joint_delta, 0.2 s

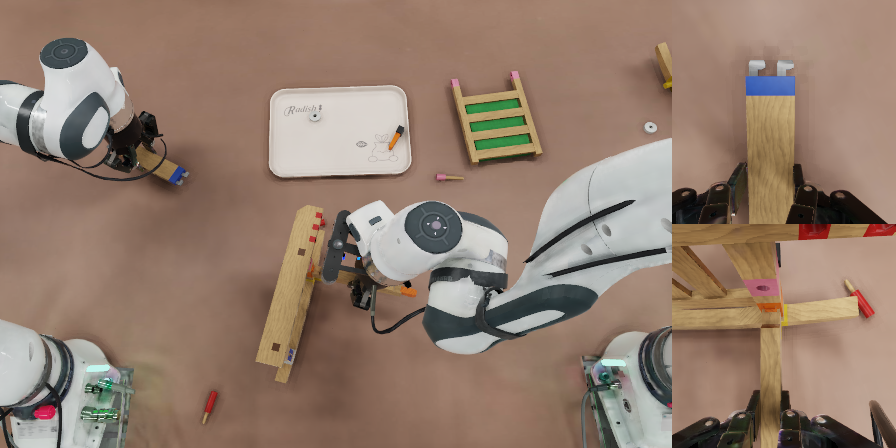R joints 60 13 9 -143 -6 172 1, 163 -13 81, 6 26 -96, 97 -24 0, 16. L joints -7 13 -5 -146 5 159 -78, 446 431 39, 1 1 -100, 87 -49 0, 38. Camera -82 7 1034, 35 2 -94, -1 -100 -2

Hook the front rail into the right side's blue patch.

R428510571499567507432484 L479412490476508421510462
